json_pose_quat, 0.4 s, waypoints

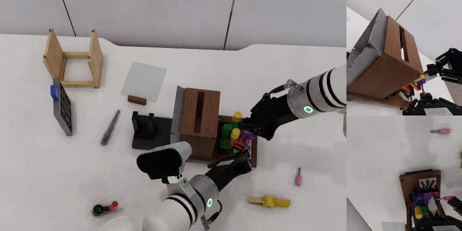R 413 -83 126, 11 50 -86, -98 19 -2, 6. L 360 -76 95, 65 -58 -48, -10 -70 70, 7. Camera 94 51 776, 46 2 -89, 4 -100 0
{"right": {"position": [0.413, -0.083, 0.126], "rotation": [0.208, -0.616, 0.743, 0.162], "gripper": 0.006}, "left": {"position": [0.360, -0.076, 0.095], "rotation": [0.374, 0.857, 0.089, 0.343], "gripper": 0.007}}

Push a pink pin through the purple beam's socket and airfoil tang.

{"right": {"gripper": 0.000}, "left": {"position": [0.359, -0.076, 0.096], "rotation": [0.373, 0.858, 0.093, 0.341], "gripper": 0.000}}
